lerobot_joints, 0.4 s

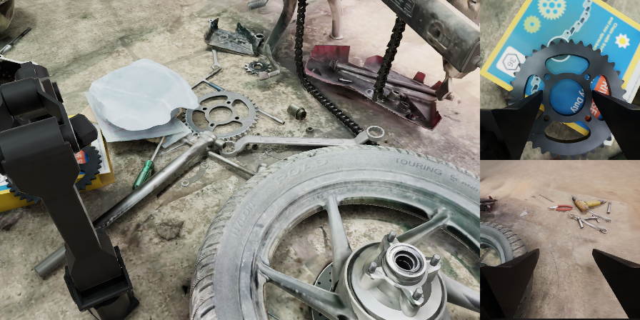R joints 0 70 74 -45 -1 0, 351 -396 274, 75 2 -66, 1 -100 -2, 86. L joints 65 88 53 -33 -10 -20, 112 717 61, -1 41 -91, 100 -4 -3, 75. Camera -117 22 695, 54 44 -71, 63 -78 -1
{"right_j1.pos": 0.5, "right_j2.pos": 70.2, "right_j3.pos": 74.1, "right_j4.pos": -45.0, "right_j5.pos": -0.6, "right_j6.pos": 0.5, "right_grip.pos": 100, "left_j1.pos": 65.3, "left_j2.pos": 88.0, "left_j3.pos": 53.3, "left_j4.pos": -33.1, "left_j5.pos": -10.4, "left_j6.pos": -19.9, "left_grip.pos": 87}

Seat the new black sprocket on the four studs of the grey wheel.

{"right_j1.pos": 0.5, "right_j2.pos": 70.2, "right_j3.pos": 74.1, "right_j4.pos": -45.0, "right_j5.pos": -0.6, "right_j6.pos": 0.5, "right_grip.pos": 100, "left_j1.pos": 63.4, "left_j2.pos": 84.3, "left_j3.pos": 64.2, "left_j4.pos": -47.6, "left_j5.pos": -9.7, "left_j6.pos": -18.3, "left_grip.pos": 39}
